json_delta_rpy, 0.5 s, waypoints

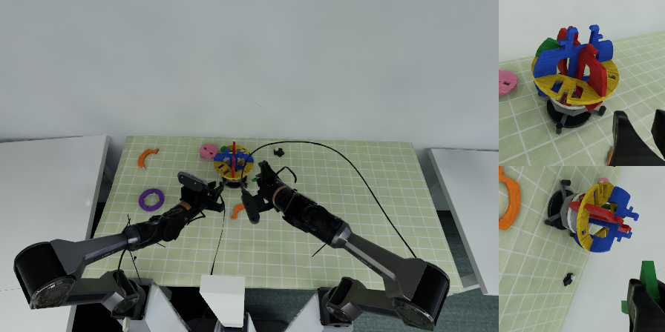R 280 -66 271, 72 34 -61, 50 35 79, 7. L 293 65 188, 77 -50 -40, -48 -87 15, 22. Camera -128 -32 944, 55 0 -83, 3 -100 2

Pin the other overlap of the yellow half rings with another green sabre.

{"right": {"position": {"x": 18.3, "y": 1.6, "z": -10.7}, "rotation": {"roll": 21.7, "pitch": 27.8, "yaw": -19.7}, "grip": 0.00}, "left": {"position": {"x": -5.3, "y": 3.2, "z": -13.9}, "rotation": {"roll": 6.1, "pitch": -7.5, "yaw": -2.1}, "grip": 0.23}}
